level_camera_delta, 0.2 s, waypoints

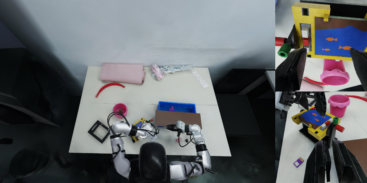R 194 949 230, -92 34 18, 19 0 98, 10. L 34 991 233, -10 97 22, -79 6 -61, 61. Camera 1146, -1 88 47, 100 1 0

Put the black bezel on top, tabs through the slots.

R500500500500500500501 L475496481494500488501
